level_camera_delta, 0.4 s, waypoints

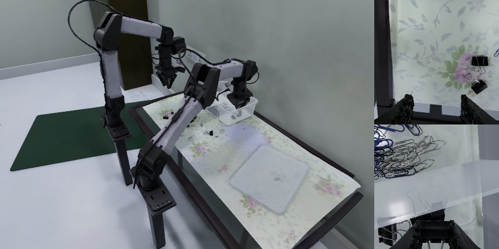R 257 583 929, 17 94 28, 90 -27 36, 23. L -98 503 1009, 0 100 -1, 62 -1 -79, 40. Camera 631, 0 59 80, 100 0 0

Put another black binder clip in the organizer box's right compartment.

R497500504503499502477
